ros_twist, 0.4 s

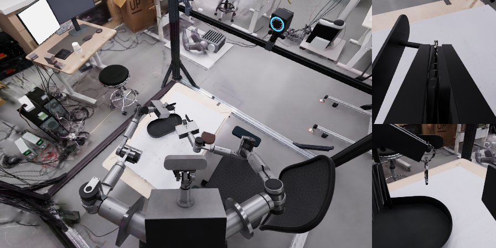R 623 13 199, 92 32 -22, 33 -94 0, 70. L 726 81 183, 46 -71 -53, -84 -55 1, 2. Camera -152 10 1348, 53 -2 -84, -2 -100 1

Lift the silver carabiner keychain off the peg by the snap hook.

right_twist: {linear: {x: 0.000, y: 0.000, z: 0.000}, angular: {x: 0.00, y: 0.00, z: 0.00}}
right_gripper: {position: 0.070}
left_twist: {linear: {x: -0.001, y: 0.000, z: 0.000}, angular: {x: 0.00, y: -0.01, z: 0.00}}
left_gripper: {position: 0.015}
